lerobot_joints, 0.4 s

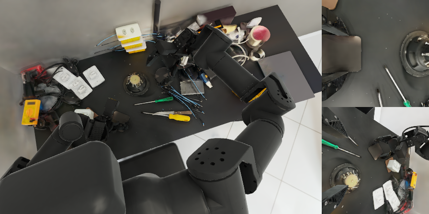R joints -32 -58 37 -91 -19 4 79, 426 -202 182, -12 70 -70, 98 17 1, 105. L joints -25 27 -54 -108 80 71 52, 319 15 1, 26 -22 -94, -64 -77 0, 88. Camera 105 -143 887, 24 -8 -97, -31 -95 0
{"right_j1.pos": -32.0, "right_j2.pos": -57.9, "right_j3.pos": 37.4, "right_j4.pos": -91.2, "right_j5.pos": -18.6, "right_j6.pos": 4.0, "right_j7.pos": 79.0, "right_grip.pos": 97, "left_j1.pos": -25.0, "left_j2.pos": 26.9, "left_j3.pos": -53.8, "left_j4.pos": -107.6, "left_j5.pos": 80.3, "left_j6.pos": 71.1, "left_j7.pos": 51.9, "left_grip.pos": 81}

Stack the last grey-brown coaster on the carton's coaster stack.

{"right_j1.pos": -32.0, "right_j2.pos": -57.9, "right_j3.pos": 37.4, "right_j4.pos": -91.2, "right_j5.pos": -18.6, "right_j6.pos": 4.0, "right_j7.pos": 79.0, "right_grip.pos": 97, "left_j1.pos": -25.2, "left_j2.pos": 27.4, "left_j3.pos": -54.6, "left_j4.pos": -107.9, "left_j5.pos": 81.7, "left_j6.pos": 70.3, "left_j7.pos": 53.0, "left_grip.pos": 73}
